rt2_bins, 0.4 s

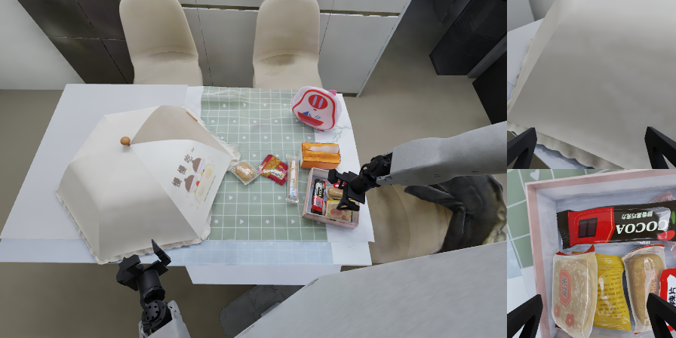R 266 -402 106, 9 32 -94, 65 -73 -18, 85. L 449 260 170, 94 2 -34, 2 -100 0, 89. Base. Head -32 64. Camera 181 19 964, 37 -23 -90, -53 -85 0

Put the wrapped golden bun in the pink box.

0 164 162 130 124 132 112 12 128 128 128 128 128 128 3 128 128 128 128 128
